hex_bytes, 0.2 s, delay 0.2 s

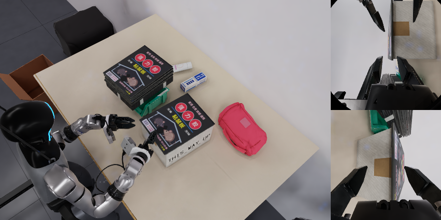R -55 1026 528, 29 40 87, 40 -88 27, 81. L -131 1007 598, 100 1 -2, -1 100 1, 32. Camera 1151, 0 84 55, 100 0 0

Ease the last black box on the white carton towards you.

7BB8038068227EB80601781E8058487F481B80398D
